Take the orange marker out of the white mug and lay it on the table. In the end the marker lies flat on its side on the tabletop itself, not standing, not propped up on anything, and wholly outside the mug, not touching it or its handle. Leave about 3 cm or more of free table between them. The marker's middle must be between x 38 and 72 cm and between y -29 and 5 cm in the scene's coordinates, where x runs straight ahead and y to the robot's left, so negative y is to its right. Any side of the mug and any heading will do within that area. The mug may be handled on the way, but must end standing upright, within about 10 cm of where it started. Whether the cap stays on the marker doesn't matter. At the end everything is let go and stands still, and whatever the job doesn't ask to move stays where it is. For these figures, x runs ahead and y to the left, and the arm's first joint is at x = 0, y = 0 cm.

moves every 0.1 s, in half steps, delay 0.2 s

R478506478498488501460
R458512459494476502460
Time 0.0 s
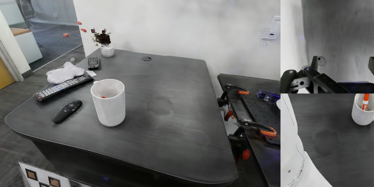C538 R552509398503598521475521406088e656419332

R445516447492470503460
R435520440491464504460
R432520438491462504467
R434518441491464504477
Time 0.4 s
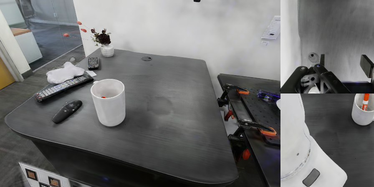C538 R547510392501598519484519403060e655419333

R431518440491462504487
R427516441491460504500
R429514444491462504500
R426516444491462504500
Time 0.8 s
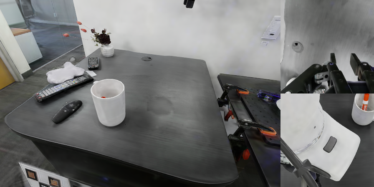C538 R539513382496599515502515401032e651418335

R422518441491462504500
R424518445492464506500
R423518443491462504500
R422520441491460504500
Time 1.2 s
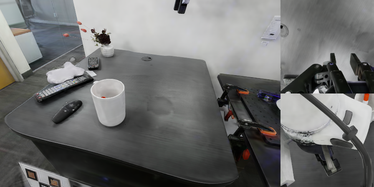C538 R530516373492599510520511403032e646418336

R427518445491462504500
R423520443492462506500
R422524441492462506500
R424522445491464504500
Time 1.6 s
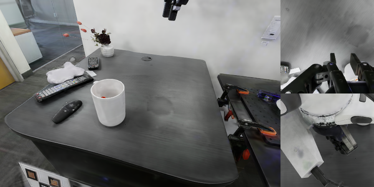C538 R521520364490599504538508408032e639418337

R423524443491462504500
R419526441491460504500
R423526446492462506500
R422530444492462506500
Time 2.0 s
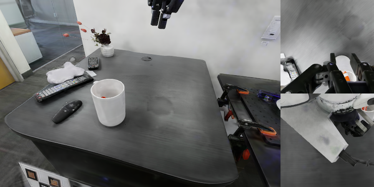C538 R512524355489599498554504416032e631419338

R421532443492462506500
R424530445492464506500
R422532444491462504500
R421536443489460505500
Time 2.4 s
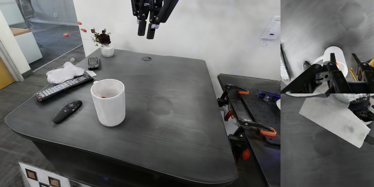C538 R504529346488599492568502427032e622421337

R423534446489462505500
R424540445489462505500
R426542446490462507500
R431542450492464506500
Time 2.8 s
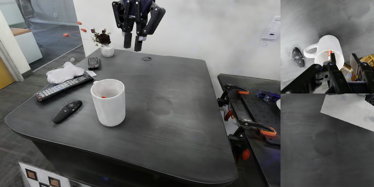C538 R495534337489598486581500441032e612424337

R445530465493474504500
R449526471493478504500
R456522477493480504500
R459520479492482506500
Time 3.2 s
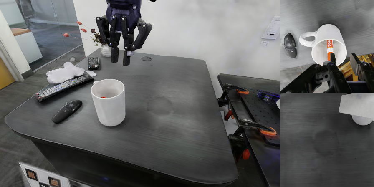C538 R488541331491598481589499455032e603428337

R465518480493484504500
R467514483493486504500
R471512486493488504500
R472508487493490504500
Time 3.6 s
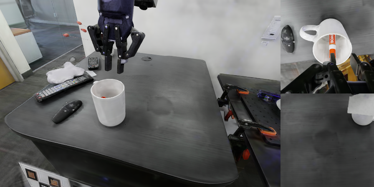C538 R485545327492597479593500462032e598431336

R473508489493490504500
R473508489495490503500
R476506490494492502500
R480502492494494502500
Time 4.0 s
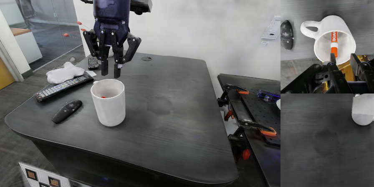C538 R483547326492597478594500466032e596433337

R484500494494496502500
R486496497494496502500
R489494498494496502500
R491494497
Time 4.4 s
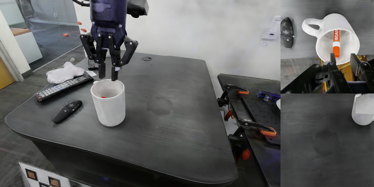C538 R481548325492597477595500468032e594434337

R491494497
R493496497
R496498498
hold
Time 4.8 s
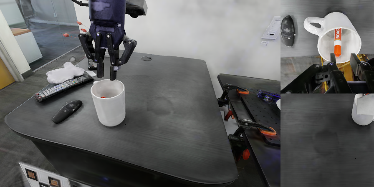C538 R480548325492597475595500469032e594434337

hold
hold
hold
hold
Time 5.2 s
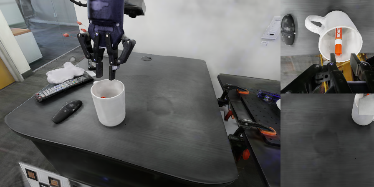C538 R480548324492596474595500470032e593435338

R502504499502504499500
R503510498502508499500
R502516496503510501500
R503520493503514501500
R503520493501516502500
R502522492501516502500
R502522492502516503500
R502524492504516502500
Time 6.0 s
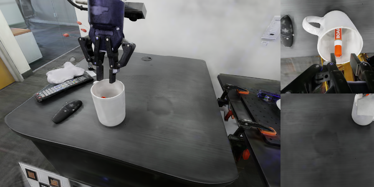C538 R480550324492596474594498467032e592436337

R502524492504516502500
R503522493504516502500
R501522494504514502500
R501522494504512502500
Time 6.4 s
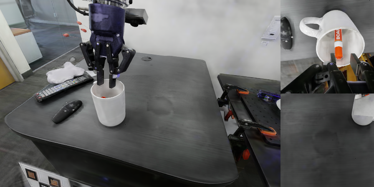C538 R480553323492596474593498463032e592436337

R499522496504510502500
R499522496504508502500
R499520496502508503500
R498520494502508503500
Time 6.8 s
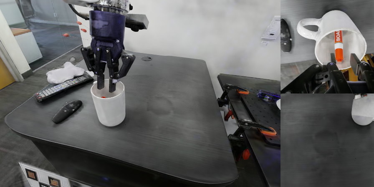C538 R480555322491596474592498461032e591437337

R498522494503506505500
R498522494505506504500
R498524494505506504500
R499522496504506502500
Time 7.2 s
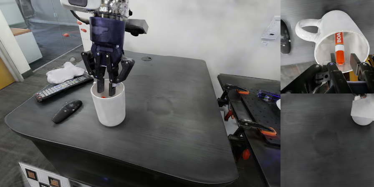C538 R479558322491596474592498461032e589438337

R499522496504506502500
R499520496502506503500
R497520495503506505500
R496522493503506505500
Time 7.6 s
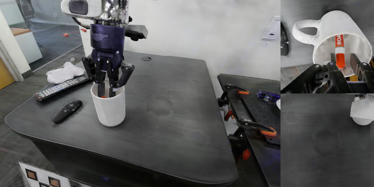C538 R479561321491596474592498461032e588439337

R497520495502506503500
R498516497504506502500
R499508498504506502500
R497504499503504505500
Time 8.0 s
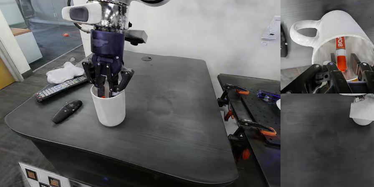C538 R479564320491596474592498460032e587440337

R497502499503504505500
R497502499503504505500
hold
R503502498
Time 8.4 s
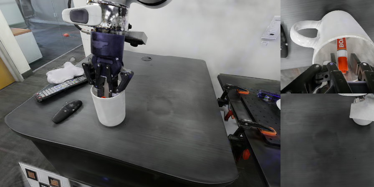C538 R479564320490596475592499460032e587441336

R504502499
R506498501
R504498502
R504496502
